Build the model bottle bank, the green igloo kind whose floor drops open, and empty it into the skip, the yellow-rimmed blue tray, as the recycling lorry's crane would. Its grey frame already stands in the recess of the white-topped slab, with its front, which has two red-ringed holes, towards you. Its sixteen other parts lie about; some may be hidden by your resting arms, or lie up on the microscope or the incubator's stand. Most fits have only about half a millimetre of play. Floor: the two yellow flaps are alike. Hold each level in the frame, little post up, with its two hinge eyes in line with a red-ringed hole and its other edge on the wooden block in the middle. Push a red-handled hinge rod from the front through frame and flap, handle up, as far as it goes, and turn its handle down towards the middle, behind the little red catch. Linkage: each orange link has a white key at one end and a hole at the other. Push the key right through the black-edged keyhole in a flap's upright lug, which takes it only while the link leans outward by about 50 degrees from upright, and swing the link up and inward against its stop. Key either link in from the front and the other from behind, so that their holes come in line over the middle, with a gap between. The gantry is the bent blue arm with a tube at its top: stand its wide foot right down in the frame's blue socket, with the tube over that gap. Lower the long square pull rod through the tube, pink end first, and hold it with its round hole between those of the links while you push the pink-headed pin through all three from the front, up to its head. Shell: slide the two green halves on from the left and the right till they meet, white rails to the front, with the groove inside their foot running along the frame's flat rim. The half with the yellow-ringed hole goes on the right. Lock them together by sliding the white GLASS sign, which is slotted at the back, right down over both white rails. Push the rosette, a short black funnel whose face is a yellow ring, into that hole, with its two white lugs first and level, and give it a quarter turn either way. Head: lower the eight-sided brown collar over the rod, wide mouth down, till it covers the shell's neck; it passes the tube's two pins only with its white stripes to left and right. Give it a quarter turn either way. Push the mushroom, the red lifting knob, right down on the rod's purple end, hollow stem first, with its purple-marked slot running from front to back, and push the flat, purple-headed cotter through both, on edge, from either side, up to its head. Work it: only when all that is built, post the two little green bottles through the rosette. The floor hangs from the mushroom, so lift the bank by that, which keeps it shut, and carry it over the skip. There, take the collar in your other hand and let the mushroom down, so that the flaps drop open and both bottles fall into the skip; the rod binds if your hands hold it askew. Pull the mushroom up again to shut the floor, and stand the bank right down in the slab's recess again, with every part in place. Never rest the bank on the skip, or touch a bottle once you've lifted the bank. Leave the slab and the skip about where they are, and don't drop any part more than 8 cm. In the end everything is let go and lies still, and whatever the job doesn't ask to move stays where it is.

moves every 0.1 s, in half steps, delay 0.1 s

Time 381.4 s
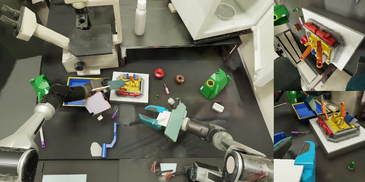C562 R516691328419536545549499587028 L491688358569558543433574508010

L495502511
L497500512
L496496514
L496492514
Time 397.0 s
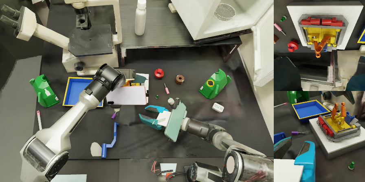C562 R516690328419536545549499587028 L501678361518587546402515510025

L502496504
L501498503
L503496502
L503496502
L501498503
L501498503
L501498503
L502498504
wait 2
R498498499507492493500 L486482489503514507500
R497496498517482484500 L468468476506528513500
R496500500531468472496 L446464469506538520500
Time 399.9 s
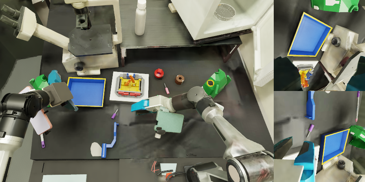C562 R506688327429570505430430485025 L438668341501582557457449575025

R476478520570428475500 L476510490503508511500
R473478517569428476500 L491510499
R472478515569428476500 L496510500
R469478512567426478500 L496510500
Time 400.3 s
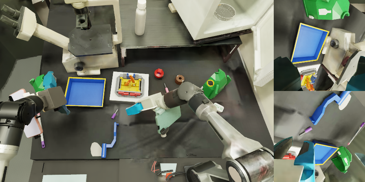C562 R501686326437578501440452435025 L434668339499580560467444576025

R468476511567426478500 L497510498
R466476510565424479500 L497510498
R464476509565424479500 L497510498
R465478507565422479500 L497512498
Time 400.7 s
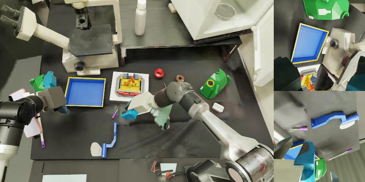C562 R496684324446584501473484405025 L434668339499580560467444576025

R465480500562422479500 L497510498
R464482497560422478500 L497508498
R464484497559420477500 L498506499
R466488493557420476500 L498506499
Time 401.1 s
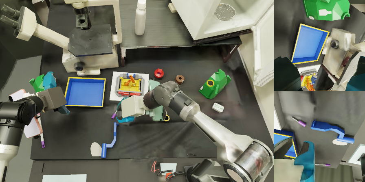C562 R491683321456590504519514403025 L434668339499581559467444576025

R469492490557420476500 L498506499
R471498487554420472500 L498506499
R472502488554420470500 L498506499
R475508487553422467500 L498506499
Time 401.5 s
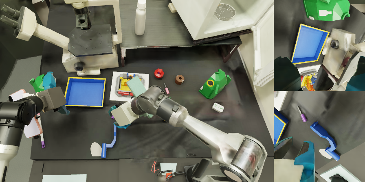C562 R486684316467594510563531429025 L433668339499581559466444576025

R480514487554424465500 L500504500
R486528489553428460500
R491538492555432456500
R498546499553442455500
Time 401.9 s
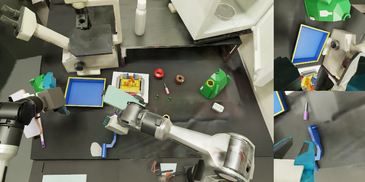C562 R484689311481595524593526472025 L433669339499581559466444576025

R508552502552452457500
R514550508543468468500
R514542511535482477500
R503520514522492490500
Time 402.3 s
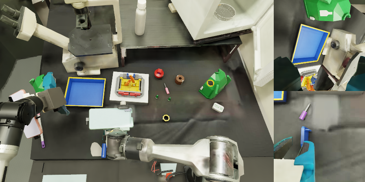C562 R486699309495590544600504503025 L433669339499581559466444576025

R493502512513496498500
R489492510507498504500
R489490510504498505500
R490492508
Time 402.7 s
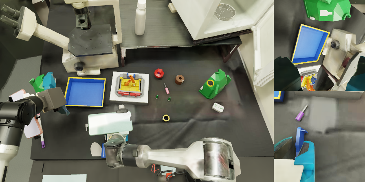C562 R488701310497587549600500506025 L433669339499581559466444576025

R489492507
R489492507
R489490507
R489490507
R489492507
R488492504
